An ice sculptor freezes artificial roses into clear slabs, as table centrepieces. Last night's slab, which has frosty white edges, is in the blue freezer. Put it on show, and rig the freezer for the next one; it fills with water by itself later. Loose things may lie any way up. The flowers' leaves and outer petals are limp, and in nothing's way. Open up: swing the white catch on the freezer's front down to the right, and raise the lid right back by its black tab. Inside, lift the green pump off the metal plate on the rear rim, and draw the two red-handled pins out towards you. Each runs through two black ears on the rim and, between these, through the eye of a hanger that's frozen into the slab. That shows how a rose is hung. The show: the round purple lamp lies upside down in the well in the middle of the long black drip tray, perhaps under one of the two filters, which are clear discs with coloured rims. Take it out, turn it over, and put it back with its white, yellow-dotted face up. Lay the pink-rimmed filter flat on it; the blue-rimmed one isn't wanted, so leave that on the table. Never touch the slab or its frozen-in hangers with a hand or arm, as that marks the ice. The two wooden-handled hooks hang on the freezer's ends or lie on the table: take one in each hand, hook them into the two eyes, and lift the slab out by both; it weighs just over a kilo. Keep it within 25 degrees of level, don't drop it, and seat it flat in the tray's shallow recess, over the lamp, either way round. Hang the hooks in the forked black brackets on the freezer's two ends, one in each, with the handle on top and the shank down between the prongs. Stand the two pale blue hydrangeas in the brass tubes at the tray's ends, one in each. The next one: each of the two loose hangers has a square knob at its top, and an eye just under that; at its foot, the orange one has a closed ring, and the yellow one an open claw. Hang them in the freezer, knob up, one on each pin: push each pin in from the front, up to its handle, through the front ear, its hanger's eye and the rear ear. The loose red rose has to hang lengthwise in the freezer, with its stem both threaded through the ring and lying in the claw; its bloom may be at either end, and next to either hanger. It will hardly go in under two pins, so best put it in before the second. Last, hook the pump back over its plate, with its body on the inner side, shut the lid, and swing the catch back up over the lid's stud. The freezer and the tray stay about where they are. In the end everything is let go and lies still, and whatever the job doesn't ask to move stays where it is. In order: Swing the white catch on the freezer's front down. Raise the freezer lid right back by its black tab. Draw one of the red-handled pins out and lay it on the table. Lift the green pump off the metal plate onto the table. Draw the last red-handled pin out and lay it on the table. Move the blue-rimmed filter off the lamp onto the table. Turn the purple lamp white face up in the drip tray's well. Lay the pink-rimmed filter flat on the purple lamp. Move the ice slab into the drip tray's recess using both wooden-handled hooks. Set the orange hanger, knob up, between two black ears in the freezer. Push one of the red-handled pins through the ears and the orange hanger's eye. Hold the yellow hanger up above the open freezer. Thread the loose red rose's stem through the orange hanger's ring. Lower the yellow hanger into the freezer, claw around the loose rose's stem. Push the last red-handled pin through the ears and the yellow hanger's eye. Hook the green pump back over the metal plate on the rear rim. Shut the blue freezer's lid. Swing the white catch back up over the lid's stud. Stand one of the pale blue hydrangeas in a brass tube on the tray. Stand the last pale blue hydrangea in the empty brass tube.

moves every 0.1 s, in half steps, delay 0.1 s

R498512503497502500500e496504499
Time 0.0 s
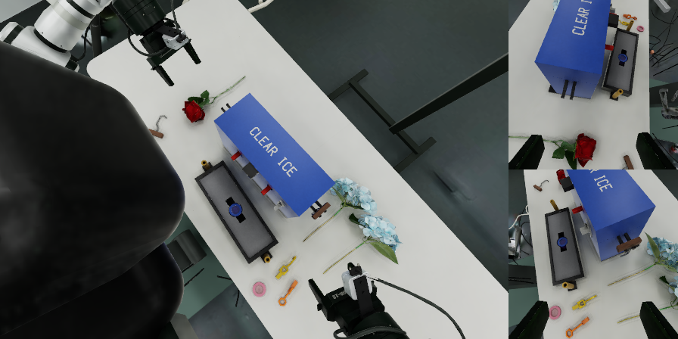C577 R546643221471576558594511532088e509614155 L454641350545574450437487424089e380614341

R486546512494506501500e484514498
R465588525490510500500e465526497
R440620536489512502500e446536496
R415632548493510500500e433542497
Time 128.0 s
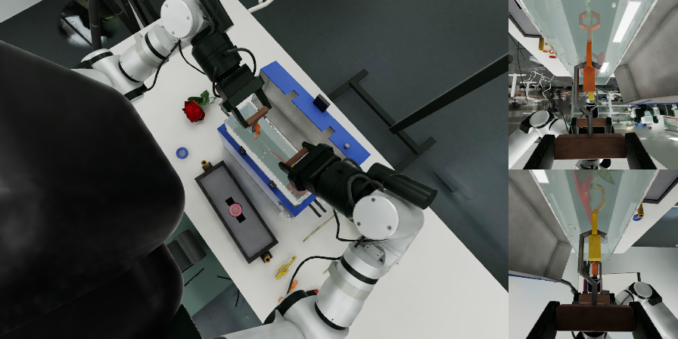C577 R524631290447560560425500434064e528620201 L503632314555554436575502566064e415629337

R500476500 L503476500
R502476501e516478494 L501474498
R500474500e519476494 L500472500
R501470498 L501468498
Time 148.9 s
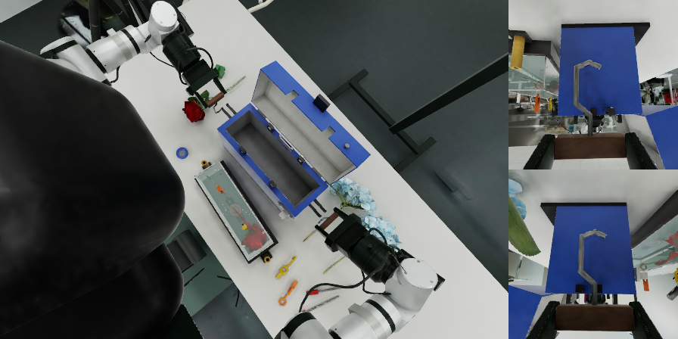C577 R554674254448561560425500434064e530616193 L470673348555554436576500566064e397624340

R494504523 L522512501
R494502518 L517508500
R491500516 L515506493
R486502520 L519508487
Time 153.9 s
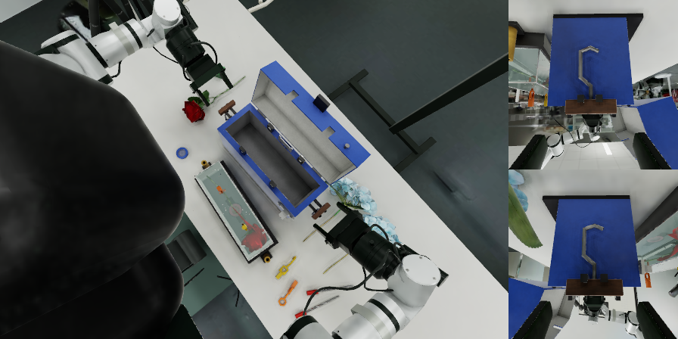C577 R554671256448561560425500434081e531615192 L474669349555554436575501566082e398622342

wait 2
R498504499e500500500
R497510493494502501500e498502496
R497522483486506502500e494504491
R494532474480510503500e492508484
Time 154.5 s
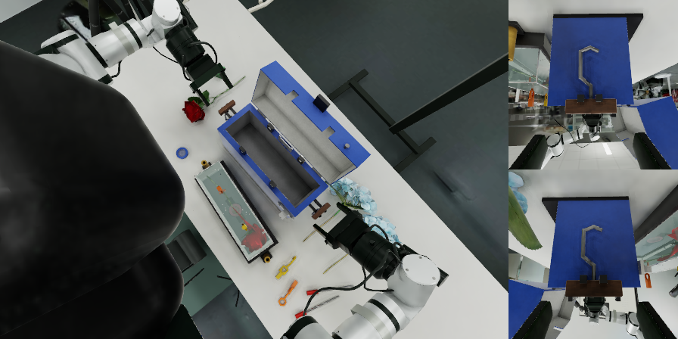C577 R554672256448562559424498435081e531615192 L474668349555554436575501566082e398622342

R491542464477512505500e488510479
R488550455472514505500e486510475
R487554449468516504500e483512468
R483558441465518505500e480512466
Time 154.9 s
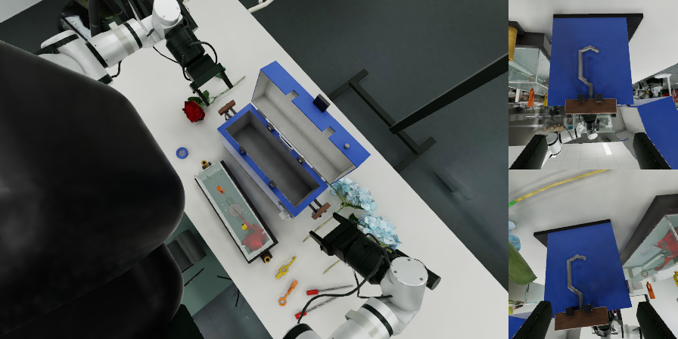C577 R552680249452570552418485444081e529617188 L474668349555554436575501566082e398622342

R482560436463522503500e478512462
R483562431463524501500e476512458
R480562427461526499500e474510457
R478558423461528499500e472508456
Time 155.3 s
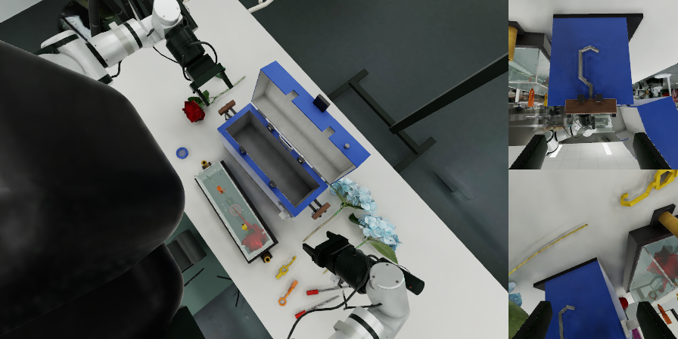C577 R549693235459583537410470469081e524619179 L474668349555554436575501566082e398622342

R477554422461528497500e471506455
R477552422463528493500e469504454
R475546424466528493500e466502454
R473542424469530492500e466500454
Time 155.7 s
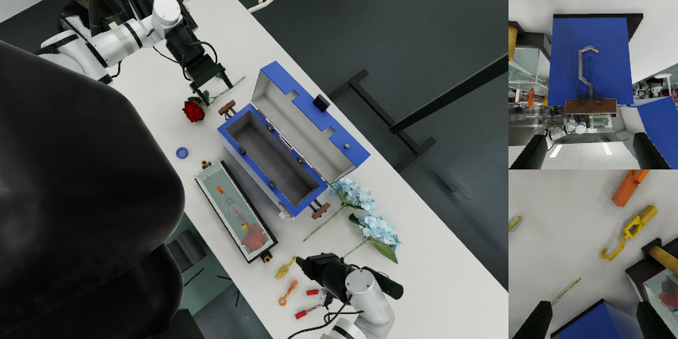C577 R546704220469593521405469497081e518620171 L474668349555554436575501566082e398622342

R474534430473530490500e466498454
R471530433476528488500e465494456
R472524439479528488500e467492457
R472518443481528489500e469490461
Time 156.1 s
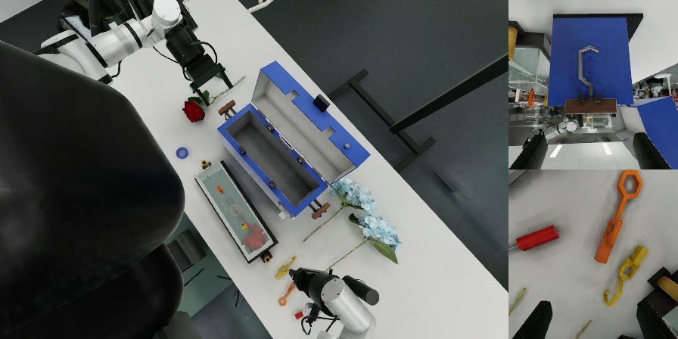C577 R542709207481598510405479524081e512619162 L474668349555554436575501566082e398622342

R473514452484526488500e469490464
R473510459486524488500e470490466
R473508466491522489500e471488468
R475504470494520488500e474486472
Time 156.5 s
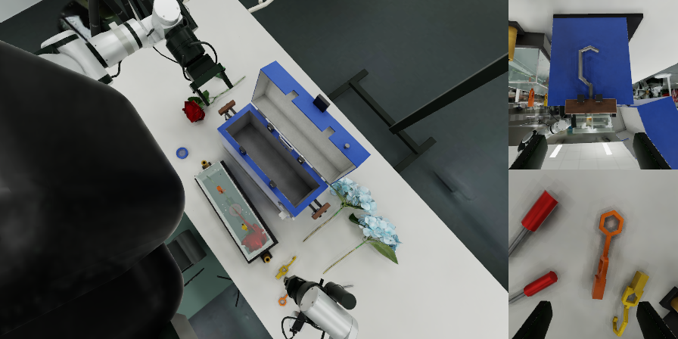C577 R538711200492600503410491543081e506617156 L474668349555554436575501566082e398622342

R474502474494516491500e477486474
R475500480497514493500e479488478
R479500485499512494500e481490482
R483500486499510494500e486490485
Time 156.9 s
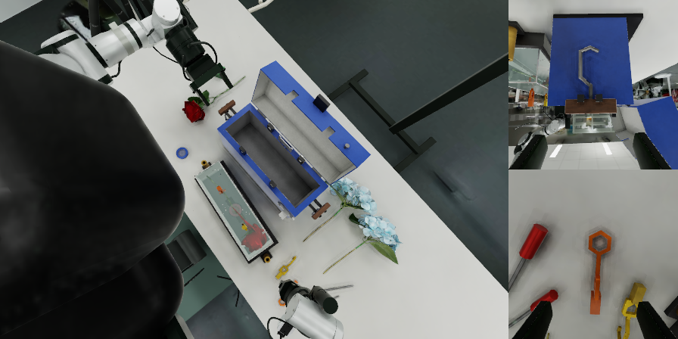C577 R534711196498600502415497552081e503615152 L474668349555554436575501566082e398622342

R489498492500508497500e491492489
R489500495e495496494
R495500497e497498498
hold
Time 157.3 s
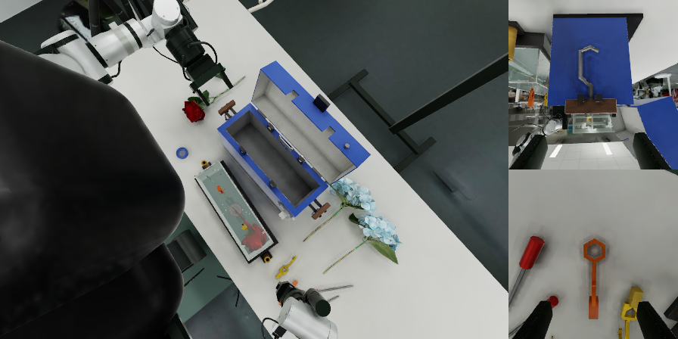C577 R533711195500600502417499556081e501614150 L474668349555554436575501566082e398622342

hold
hold
hold
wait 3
R500512500500502497464
